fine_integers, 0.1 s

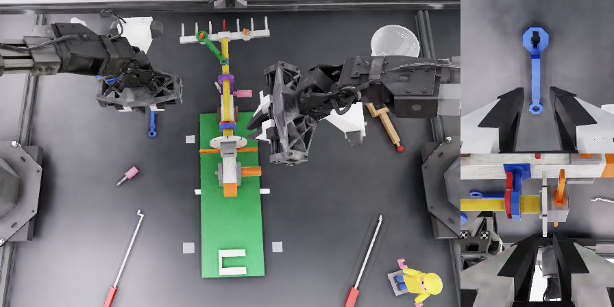R 71 -36 171, -1 58 -82, -100 -3 -1, 12. L 159 161 48, 0 0 -100, 0 -100 0, 21. Camera -156 -7 800, 29 1 -96, -1 -100 -1
7064,-3577,17069,-18975,18400,5943,1176,15950,16097,4806,31382,61,-47,2135

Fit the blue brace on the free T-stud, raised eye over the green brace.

7062,-3577,17078,-18980,18380,5943,1258,15844,16094,2544,31370,57,-44,2252
